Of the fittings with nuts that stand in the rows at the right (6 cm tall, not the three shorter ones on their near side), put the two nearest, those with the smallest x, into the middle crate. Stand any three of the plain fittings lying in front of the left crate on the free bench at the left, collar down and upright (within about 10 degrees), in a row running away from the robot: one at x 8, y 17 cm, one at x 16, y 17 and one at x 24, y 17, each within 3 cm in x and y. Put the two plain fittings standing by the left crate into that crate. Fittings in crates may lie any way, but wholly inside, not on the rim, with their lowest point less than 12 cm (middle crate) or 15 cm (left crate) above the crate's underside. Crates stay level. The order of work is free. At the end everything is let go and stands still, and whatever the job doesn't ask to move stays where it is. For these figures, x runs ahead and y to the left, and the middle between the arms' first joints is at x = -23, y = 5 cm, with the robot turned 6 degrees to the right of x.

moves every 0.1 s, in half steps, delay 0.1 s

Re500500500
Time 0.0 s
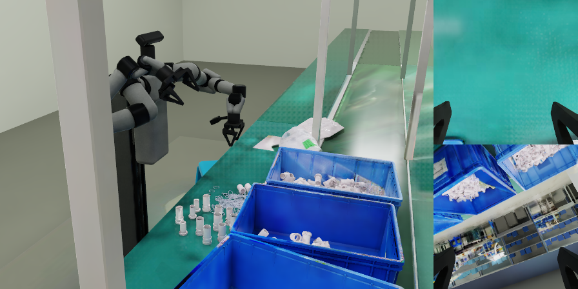C520 R479603651575560471558463573089e380632649 L522682750500600499533501594089e486625827

R504498499e503498497
R509500495502500499500e506498493
R515504490e509498490
R521502488504500499500e510496488
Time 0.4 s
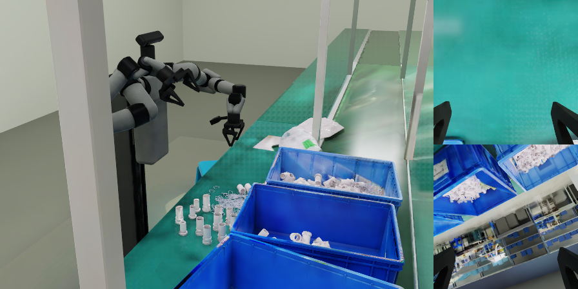C520 R480604649574560471558463572089e381632649 L522682750500600499533501594089e486625827

R525504486506500500500e514494486
R530506484e517492483
R534506483504500500500e518492480
R538508481506500500500e520492480
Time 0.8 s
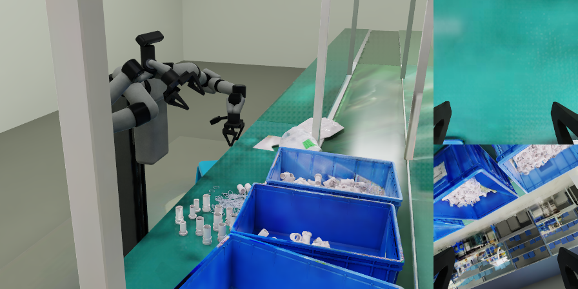C520 R485607646574562473559460570089e383632646 L522682750500600499533501594089e486625827

R542512482506500500500e522490479
R546514481504500500500e524488478
R549518482505500502500e527486475
R551522483503500503500e528486477
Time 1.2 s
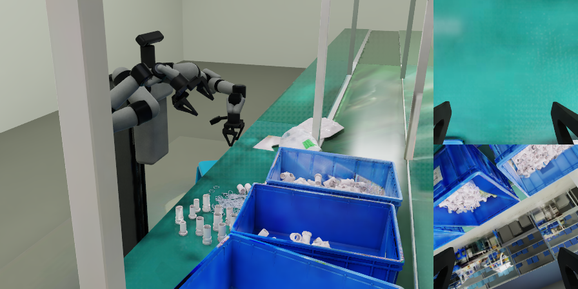C520 R494611641572565476560458568089e388630642 L522682750500600499533501594089e486625827

R552524485503500503500e528484477
R553526487503500503500e529482476
R555528486501500504500e529480476
R555532488500500504500e531478475
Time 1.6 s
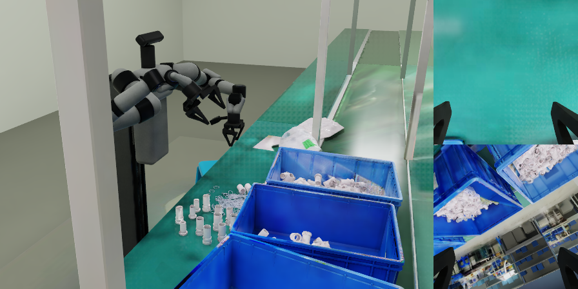C520 R504619637569569478562458566089e393627638 L522682750500600499533501594089e486625827

R555534492498500505500e530478478
R551538494498500505500e530476478
R549538494496498506500e529474481
R547542495496498506500e527472481
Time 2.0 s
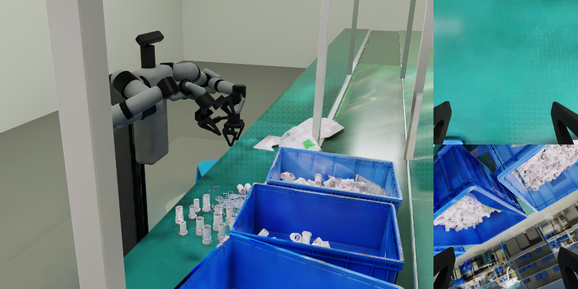C520 R514629635565572478565462566089e399624634 L522682750500600499533501594089e486625827

R544542496493498505500e526470484
R538542499491498505500e524470485
R532546501491498505500e523468487
R528544500491498505500e521468488
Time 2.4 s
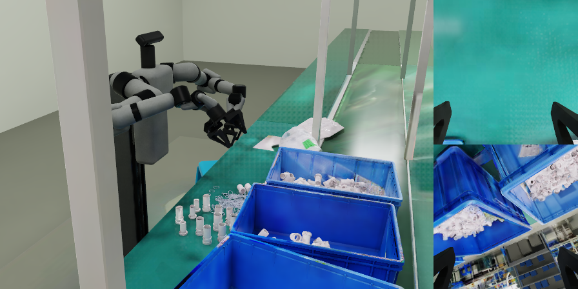C520 R521641635561575476566468568089e404619631 L522682750500600499533501594089e486625827

R523546500489496506500e520466490
R518546502487494505500e518466491
R511542502486494503500e515464494
R506544504489494504500e513464495
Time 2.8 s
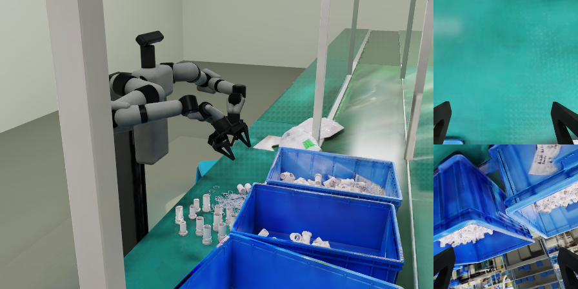C520 R524653635558577473565476572089e407613629 L522682750500600499533501594089e486625827

R499544503489494504500e511462496
R494536502486494503500e508462499
R488536502486494503500e506462500
R483538506489492504500e503464503
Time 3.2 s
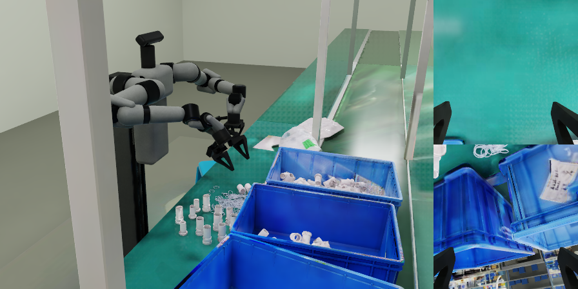C520 R522665637555578470563485576089e409607628 L522682750500600499533501594089e486625827

R480530503488490502500e501464504
R477524502488492502500e498464505
R472526504488492502500e496464506
R467526508490490502500e494466507
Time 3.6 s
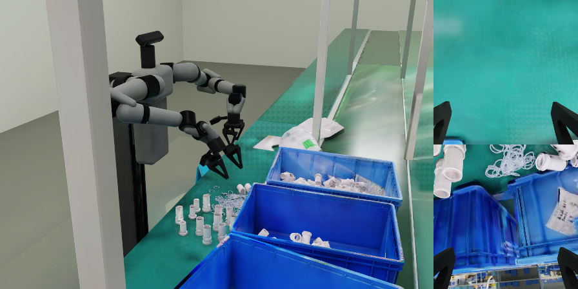C520 R515674640554578469558493581089e409601629 L522682750500600499533501594089e486625827

R469516503491490499500e490464508
R465516509494492500500e491466510
R460518513494492502500e489470511
R464510513494490500500e487470511
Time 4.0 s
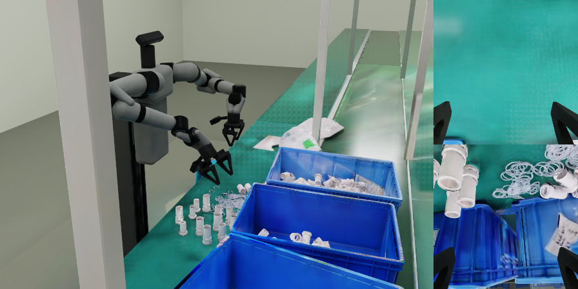C520 R507680642554578469553497585089e407595631 L522682750500600499533501594089e486625827

R464508512494492500500e488470513
R463508514496492500500e486472514
R467504515497492499500e486474514
R470500511497494497500e486476514
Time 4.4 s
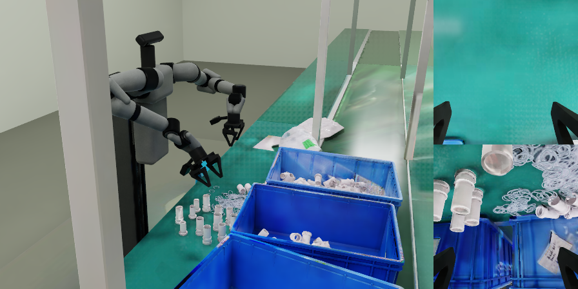C520 R499683647555579471547499588089e405591633 L522682750500600499533501594089e486625827

R470500511497494497500e487478511
R471500509497494499500e487480511
R475498512e487482511
R478498515499496498500e489484511
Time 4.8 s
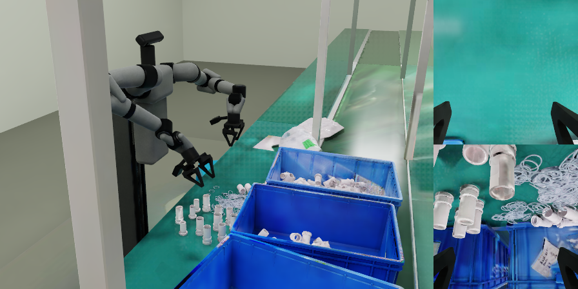C520 R491685650555579473544501590089e402588635 L522682750500600499533501594089e486625827

R485494510499494496500e491486510
R486494508e490486508
R489494504e492488507
R493494503501498497500e495492504
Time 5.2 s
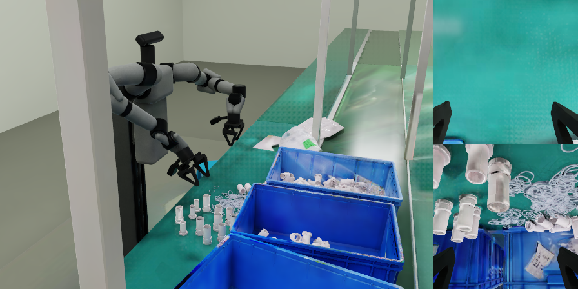C520 R488685653556579474541500591089e401586636 L522682750500600499533501594089e486625827

R500494500e497494503
R501496497e499496503
R501498497
R501498497
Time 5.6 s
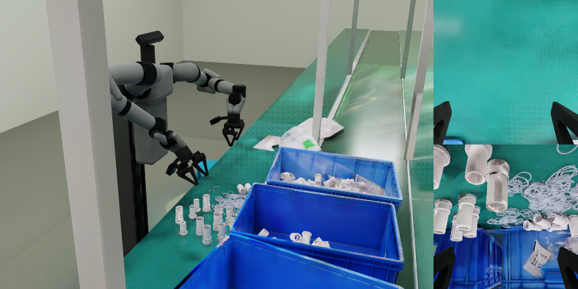C520 R487685653557579475540500592089e400585637 L522682750500600499533501594089e486625827

R502498495
R502498495
R501498497
hold
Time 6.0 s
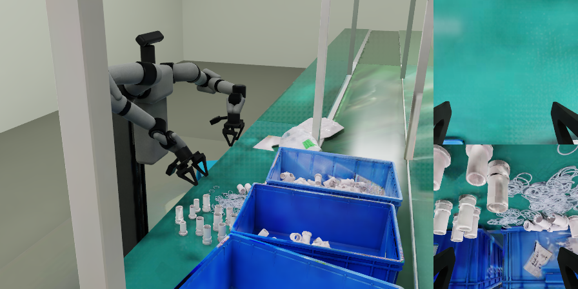C520 R488685653557578475540500591089e400585637 L522682750500600499533501594089e486625827

hold
hold
R501512491500500500460
R504526482498500501460
R508542482498500501469
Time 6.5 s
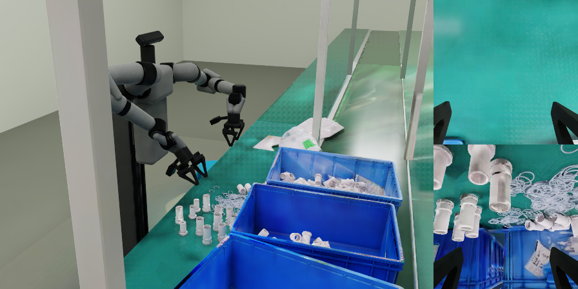C520 R487687650557578474541501591054e401586636 L522682750500600499533501594089e486625827

R514546492502500499490
R510532498
R510526498
R512526498
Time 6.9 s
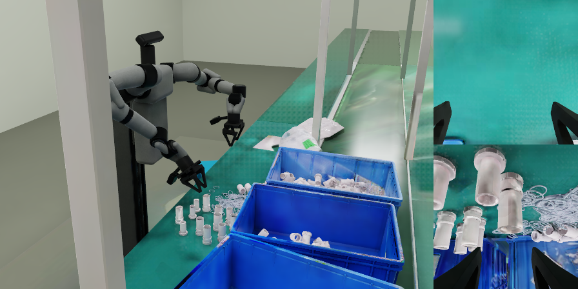C520 R489693649557578474541500591043e403592634 L522682750500600499533501594089e486625827

R512530498
R507522502e519514499
R509516501e518508502
R516504498
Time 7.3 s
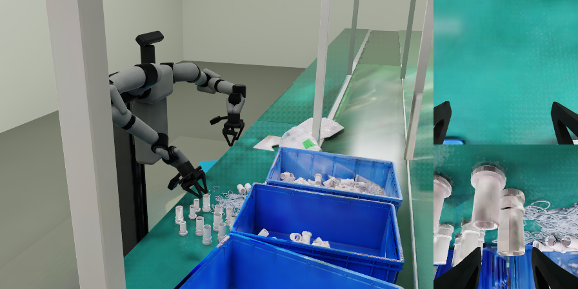C520 R487700648555580474541501591043e406596634 L522682750500600499533501594089e486625827

R527500498
R513510500
R507514497
R508514499
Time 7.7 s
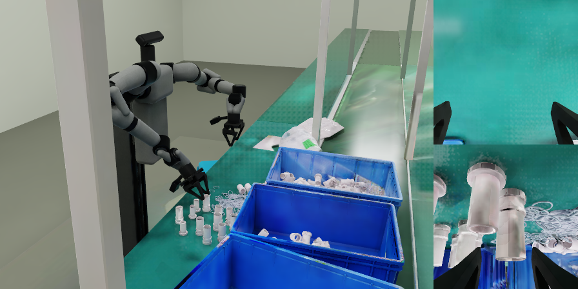C520 R492700647557578474540501592043e408597633 L522682750500600499533501594089e486625827

R505512502
R503504503
R503500501500500500470
R503500501500500500470
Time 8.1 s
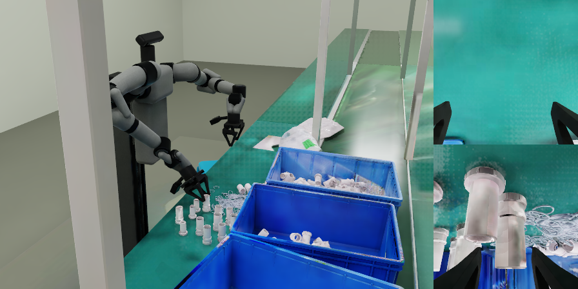C520 R492702647557578474540501592031e408598633 L522682750500600499533501594089e486625827

R503500501500500500483
R503500501500502500490
R503500501500500500490
R501500502500500500490
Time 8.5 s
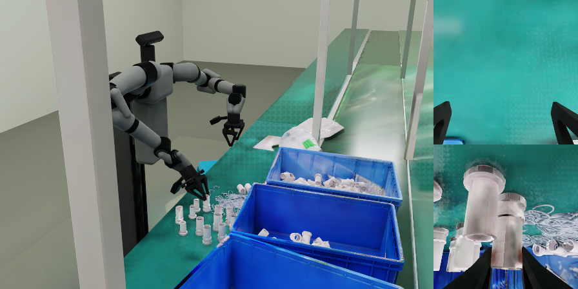C520 R492702648557578474540501592024e408598633 L522682750500600499533501594089e486625827

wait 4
R503470497
R506438493
R515404473499506498490
R525390448498512494490
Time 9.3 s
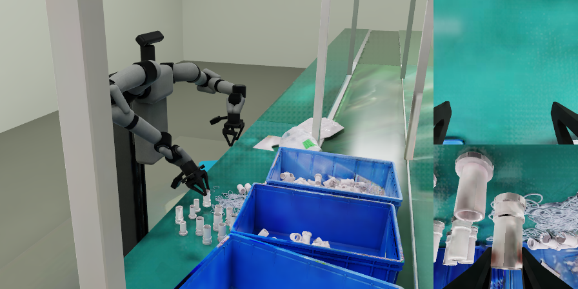C520 R493693648556579475542499591024e406593634 L522682750500600499533501594089e486625827

R537392435498518488490
R540404429499522485490
R544418424500526487490
R549424415499528485490
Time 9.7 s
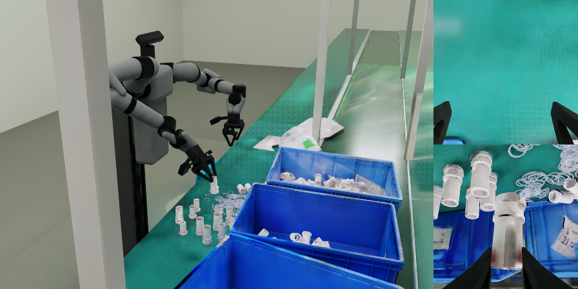C520 R501674635558574467554495584024e403584636 L522682750500600499533501594089e486625827

R546440418498524488490
R539456434500520489490
R537464445501516491490
R525476463500512494490
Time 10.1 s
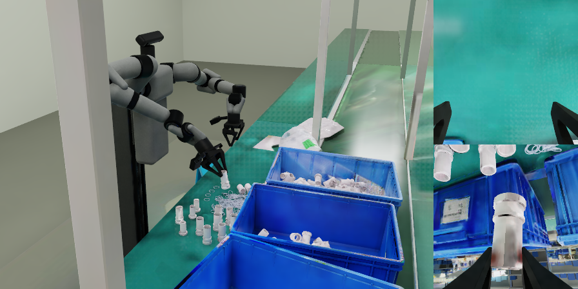C520 R509665621557570458566492575024e405583636 L522682750500600499533501594089e486625827

R528474460500512494490
R533472451502514493490
R541464438498518490490
R526476462498512494490
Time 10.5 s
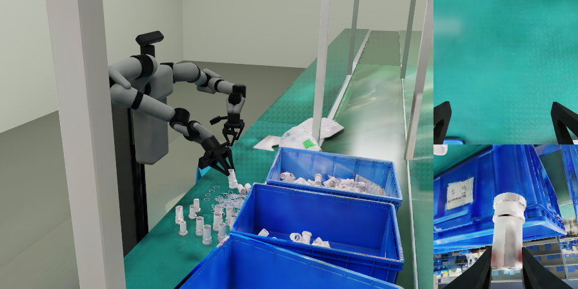C520 R515659611556567452572489568024e408585635 L522682750500600499533501594089e486625827

R528482466500512496490
R536476452502514493490
R545466438500518489490
R529482463500512494490
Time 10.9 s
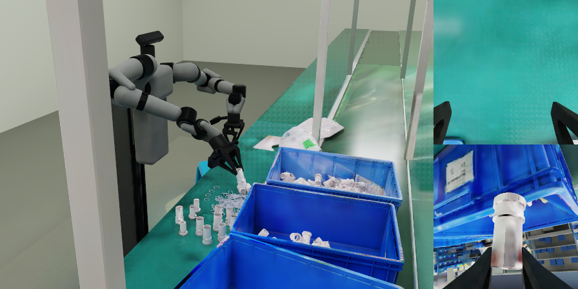C520 R522655602554564446578485561024e412587633 L522682750500600499533501594089e486625827

R532486466500510496490e532508499
R541482455502514493490e540512498
R551470442500518489490
R538480471499510492490
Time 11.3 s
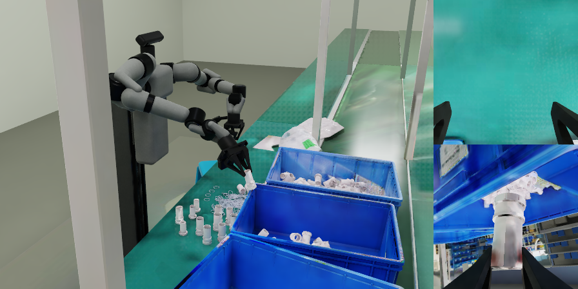C520 R529652593552562441583482553024e419590632 L522682750500600499533501594089e486625827

R535492468500510494490
R537496450502514493490
R547494437501518491490
R532502465500512496490
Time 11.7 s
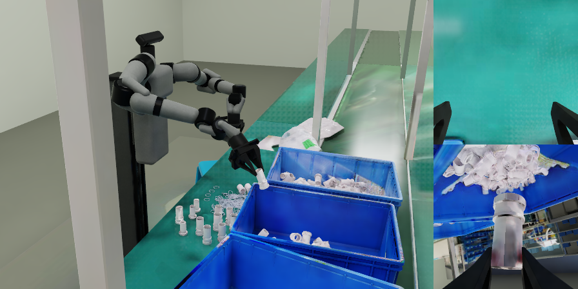C520 R537648583550558436586476545024e426595632 L522682750500600499533501594089e486625827

R529514470500510496490
R535512451500512494490
R534512438500516494490
R537524450502514493490
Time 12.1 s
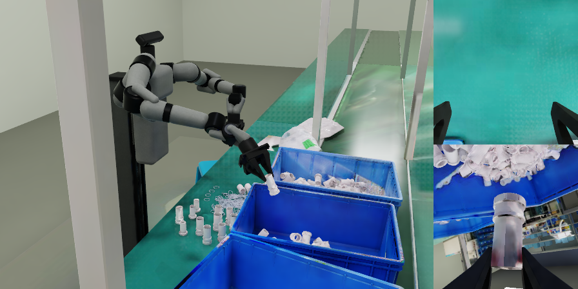C520 R542649573545557431589473536024e436602633 L522682750500600499533501594089e486625827

R541536457501514491490
R531536469502510493490
R525550480502508495490
R524556478502512493490
